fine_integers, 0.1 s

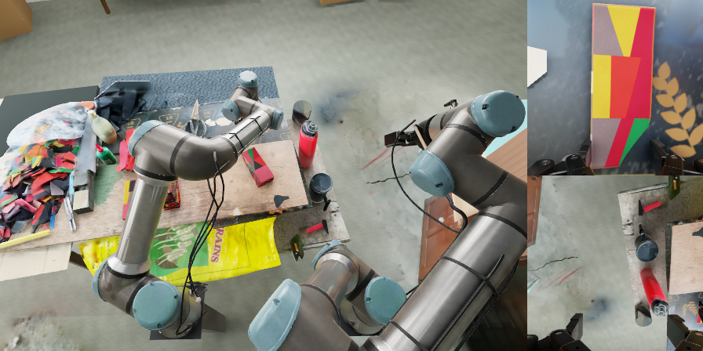R 371 -366 424, 46 0 -89, 1 100 1, 87. L 759 71 5, 0 0 -100, 16 -99 0, 63. Camera -83 24 1046, 50 -1 -86, -2 -100 0
37128,-36575,42388,233,26640,121,8749,75916,7082,515,-31292,-2509,50,6311

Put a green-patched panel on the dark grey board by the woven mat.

37127,-36574,42391,233,26640,120,8757,75917,7082,494,-31291,-2501,50,8729
